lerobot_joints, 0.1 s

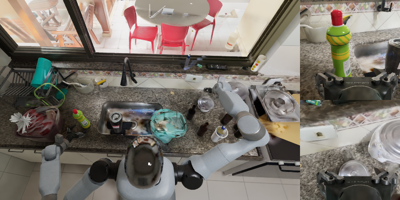R joints -106 -45 47 82 150 -34 22, 633 -480 236, 51 -14 -85, -26 -97 0, 101. L joints 138 -49 -93 -109 -52 18 39, 341 531 132, 84 -21 -51, -25 -97 0, 101. Camera -121 -31 1287, 53 3 -85, 5 -100 -1
{"right_j1.pos": -105.7, "right_j2.pos": -45.2, "right_j3.pos": 47.0, "right_j4.pos": 81.8, "right_j5.pos": 150.1, "right_j6.pos": -34.3, "right_j7.pos": 21.9, "right_grip.pos": 100, "left_j1.pos": 137.7, "left_j2.pos": -48.9, "left_j3.pos": -93.5, "left_j4.pos": -108.9, "left_j5.pos": -52.0, "left_j6.pos": 18.1, "left_j7.pos": 39.0, "left_grip.pos": 100}

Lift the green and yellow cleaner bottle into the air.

{"right_j1.pos": -105.7, "right_j2.pos": -45.2, "right_j3.pos": 47.0, "right_j4.pos": 81.8, "right_j5.pos": 150.1, "right_j6.pos": -34.3, "right_j7.pos": 21.9, "right_grip.pos": 100, "left_j1.pos": 137.1, "left_j2.pos": -47.7, "left_j3.pos": -93.0, "left_j4.pos": -104.4, "left_j5.pos": -53.5, "left_j6.pos": 17.0, "left_j7.pos": 37.2, "left_grip.pos": 100}
